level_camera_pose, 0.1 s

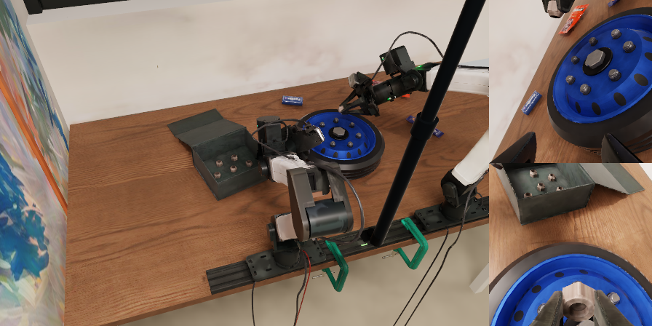R 299 701 942, -83 55 10, -2 -20 98, 20. L 166 729 838, 58 29 76, 47 64 -61, 41. Camera 912, 0 70 71, 100 0 0
R575675485417555510498480598020 L541682460558529576547564439041

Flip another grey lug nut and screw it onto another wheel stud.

R579678503447583516467462587013 L529684463538546581581526447042
